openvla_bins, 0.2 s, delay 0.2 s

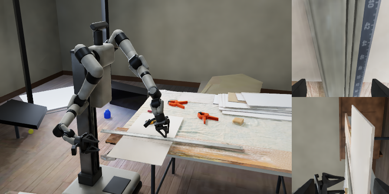R -264 267 1574, 92 13 -36, 1 94 34, 49. L 119 218 1700, 34 91 22, 27 -32 91, 54. Camera 836, 0 -94 -34

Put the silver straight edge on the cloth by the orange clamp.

128 128 128 128 128 128 137 128 128 128 128 128 128 187
